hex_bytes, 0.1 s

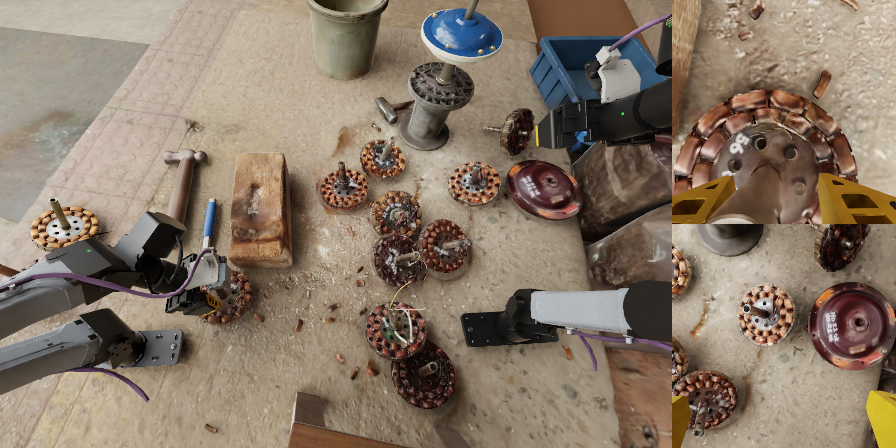R 419 396 380, -2 88 48, 100 -2 8, 93. L -237 646 166, 55 84 -3, 15 -13 -98, 40. Camera 716, 2 89 46, 100 -2 0

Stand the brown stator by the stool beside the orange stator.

8008008008008008000007F78007FC800800800FFF
